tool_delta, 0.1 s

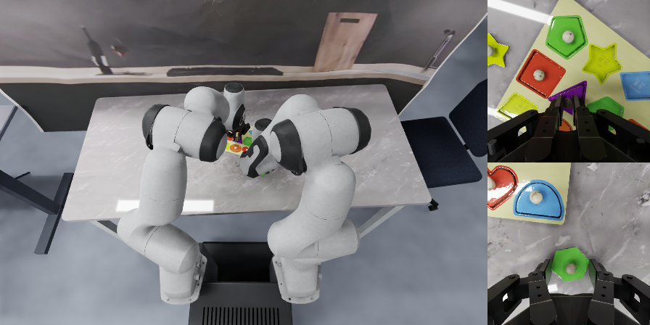R 53 1100 588, 0 100 -2, 98 0 -21, 46. L -58 1093 761, -1 100 -1, 96 1 27, 12. Camera 1121, -2 87 49, 100 2 0

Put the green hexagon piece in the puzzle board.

R498501496500501500496 L502501503499501500488
